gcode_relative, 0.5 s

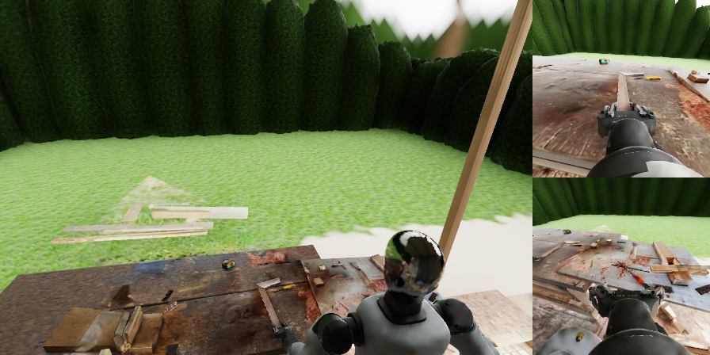R 295 -331 127, 77 24 -59, 28 -96 -3, 102. L 412 329 16, 89 16 -42, 18 -98 0, 37. Camera -537 530 1299, 91 -14 -39, -15 -99 0

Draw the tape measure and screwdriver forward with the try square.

T2 G91 G1 X30.8 Y40.9 Z0.3 A-0.1 B0.1 C11.6 S0.0
